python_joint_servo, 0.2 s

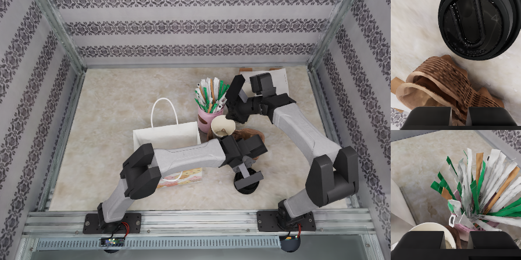R joints 19 88 70 -32 -34 -33, 339 -116 167, 34 70 -63, 90 -44 0, 4. L joints -71 123 105 -48 -19 92, 257 -139 111, 43 -25 -87, -26 88 -39, 0. Camera -164 2 955, 50 1 -87, -1 -100 -1
right.servo_j([0.324, 1.528, 1.228, -0.561, -0.591, -0.570])
right.gripper.move(0.004)
left.servo_j([-1.236, 2.147, 1.824, -0.834, -0.325, 1.614])
left.gripper.move(0.000)

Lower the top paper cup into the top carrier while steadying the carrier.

right.servo_j([0.323, 1.531, 1.234, -0.568, -0.593, -0.571])
right.gripper.move(0.001)
left.servo_j([-1.235, 2.159, 1.829, -0.845, -0.315, 1.610])
